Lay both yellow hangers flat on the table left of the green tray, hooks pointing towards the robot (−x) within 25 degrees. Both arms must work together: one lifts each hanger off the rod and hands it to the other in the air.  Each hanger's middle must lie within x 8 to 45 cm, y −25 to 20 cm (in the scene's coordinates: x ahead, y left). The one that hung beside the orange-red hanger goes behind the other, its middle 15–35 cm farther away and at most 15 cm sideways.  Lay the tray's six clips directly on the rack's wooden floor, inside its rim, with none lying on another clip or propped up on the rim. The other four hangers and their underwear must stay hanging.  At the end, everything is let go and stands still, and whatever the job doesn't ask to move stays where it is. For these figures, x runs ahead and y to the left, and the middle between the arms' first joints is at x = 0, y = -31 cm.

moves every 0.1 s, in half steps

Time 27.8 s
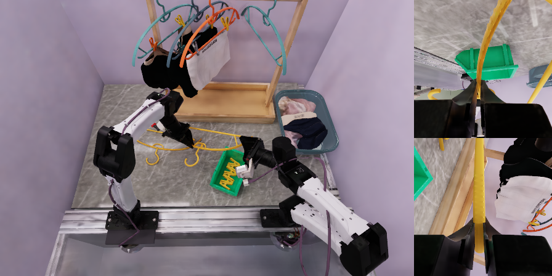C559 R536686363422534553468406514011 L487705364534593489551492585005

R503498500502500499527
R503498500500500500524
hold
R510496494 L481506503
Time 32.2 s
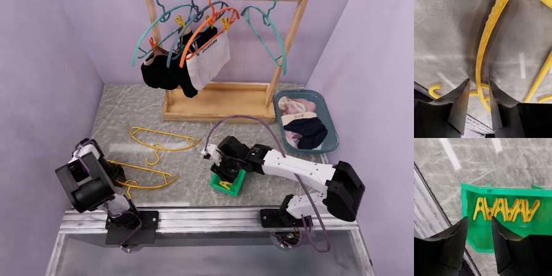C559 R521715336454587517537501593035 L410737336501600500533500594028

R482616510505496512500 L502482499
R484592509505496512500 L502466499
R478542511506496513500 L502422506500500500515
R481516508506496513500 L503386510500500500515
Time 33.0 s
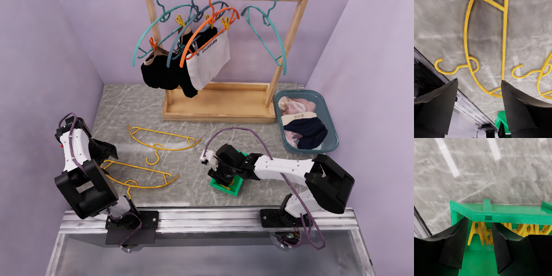C559 R517730339449584520537501593035 L406711344496600507534495594064

R512518490 L529464472484496490505
R509512495 L525484474487498490500
R503504497 L518494482489498494500
L515498487493498495500
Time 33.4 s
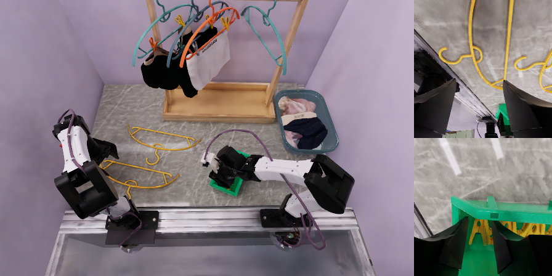C559 R518732337449584517535502594035 L408707342499600502533498594070

L512500492495498497500
L510500494
L509500495
L506500498
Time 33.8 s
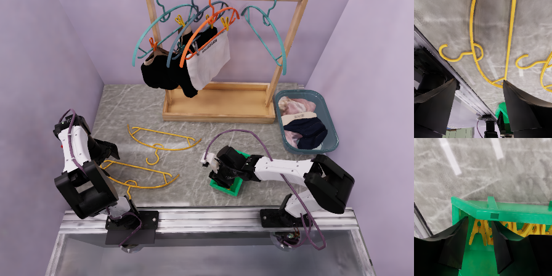C559 R518732337449584517535502594035 L409707341500600501533499594070

hold
hold
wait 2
R504510502499502496500
R507518502496502493500
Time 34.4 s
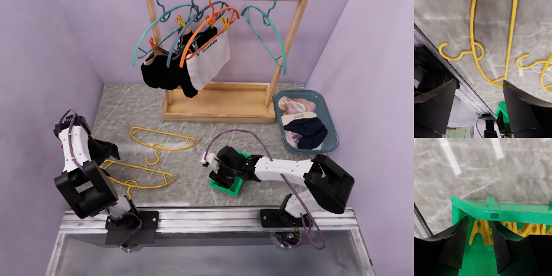C559 R518733337449584517535502594035 L409707341501600500532500595070

R508526501495502491500
R510530499494502490500
R504516499496500493500
R501506502
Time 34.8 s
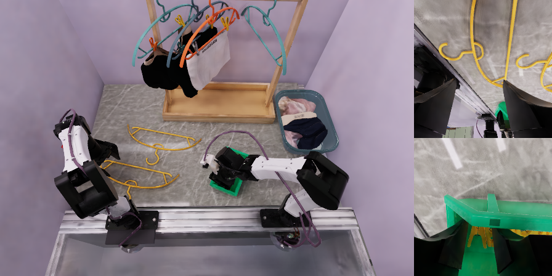C559 R520737336453587515536503593035 L409707341501600500532500595070

R497498503500500500495
R497496503501500502495
R497496503501500502495
R497498503500500500495
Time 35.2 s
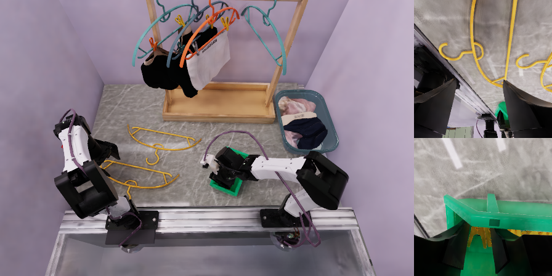C559 R520737336453587515536503593030 L409707341501600500532500595070

R497498503500500500495
R497496503501500502495
R497496503501500502495
R497496503500500500495
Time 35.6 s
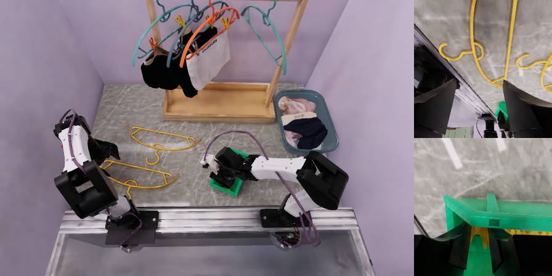C559 R520737336453587515536503593024 L409707341501600500532500595070

R498498501500500500495
R498498501500500500495
R498498501500500500495
R498496501500500500495
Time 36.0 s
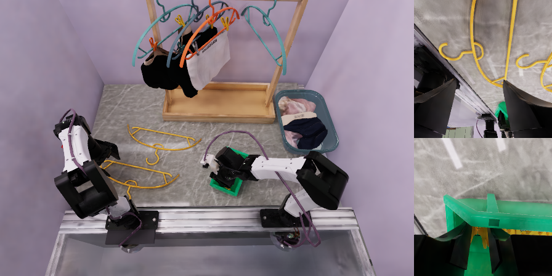C559 R520737336453587515536503593023 L409707341501600500532500595070

R498498501500500500508
hold
R498498501
hold
R498498501
R498498501
R498498501
R498498501
hold
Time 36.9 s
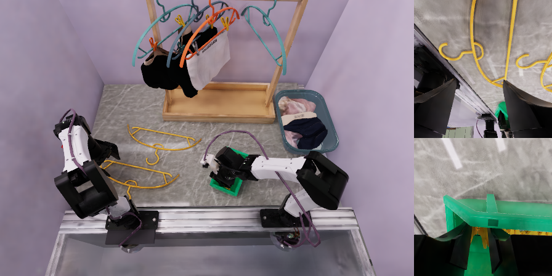C559 R520736337453587515536503593023 L409707341501600500532500595070

hold
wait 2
R500482500
R502464499
R502410499
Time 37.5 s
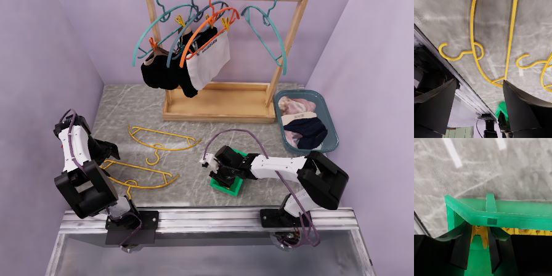C559 R520734337454588514536504593023 L409707341501600500532500595070

R505364496
R516340515504506505500
R533344529504512502500
R571410576500530497500
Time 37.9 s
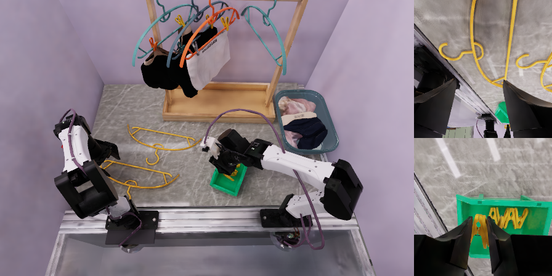C559 R518709343449583521540501592023 L409707341501600500532500595070

R592464616500544494500
R604502658503558497500
R596512679507562502500
R584508696514562507500
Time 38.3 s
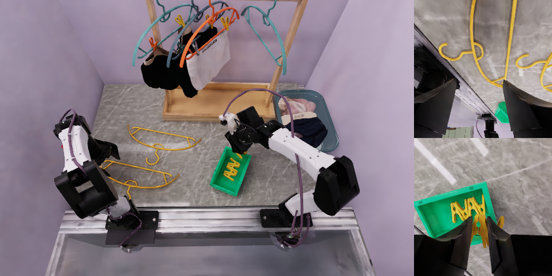C559 R535709367460585534567501574023 L409707341501600500532500595070

R575498713522562510500
R572488722526566512500
R572484728529568512500
R575486728529572512500
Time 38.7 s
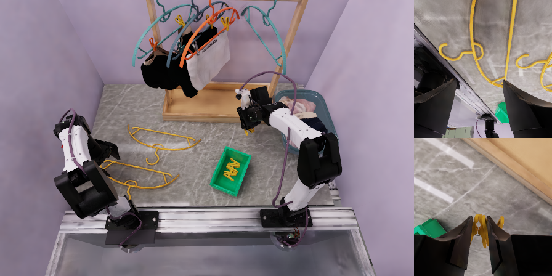C559 R548710399471581551587500549023 L409707341501600500532500595070

R579486727529574512500
R579494714523574512500
R578502702519572510500
R560540649500558506500
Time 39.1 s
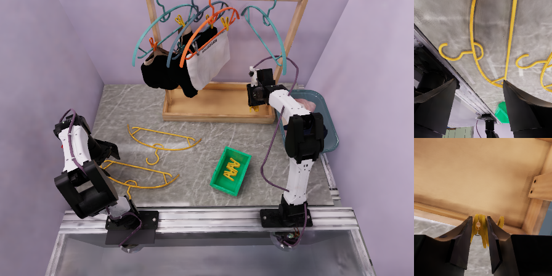C559 R558712429486576564598500522023 L409707341501600500532500595070

R542578601483544504500
R522606541467528502500
R511618504460518500500
R505596485469512498500
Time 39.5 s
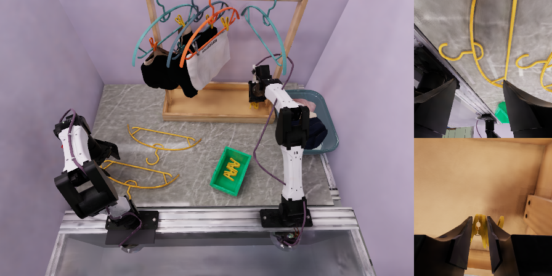C559 R563726443494581558600503506023 L409707341501600500532500595070

R504566483482508497500
R504528489493508498500
R502504499500506500500
R502502499502506499524
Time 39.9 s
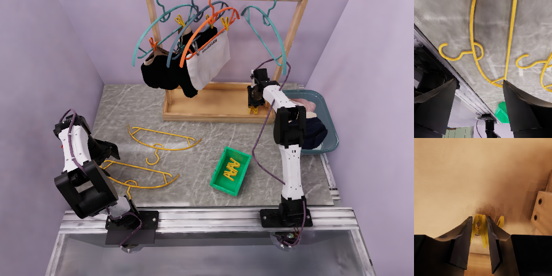C559 R564733441495586551600503505026 L409707341501600500532500595070

R502502499502506499524
R503502500502506499518
R503502500502506499500
R503502500502506499500
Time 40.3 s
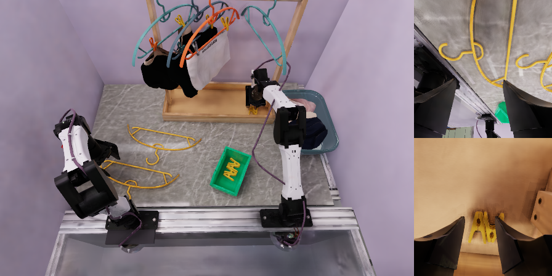C559 R564733441495586551600503504046 L409707341501600500532500595070

hold
hold
R500490497
R499478498
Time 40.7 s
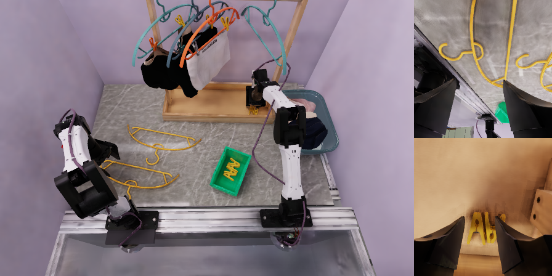C559 R564734441497586551600502502046 L409707341501600500532500595070

R497446500508500501500
R496416498516498500500
R495370491534498500500
R492322491552496500500
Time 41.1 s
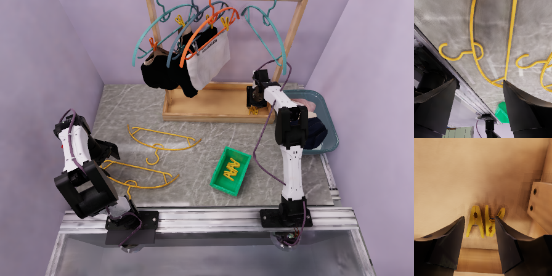C559 R565732439498586551600502501046 L409707341501600500532500595070

R472322458554480498500
R452340438550464500500
R429400387530444495500
R414454350512428492500
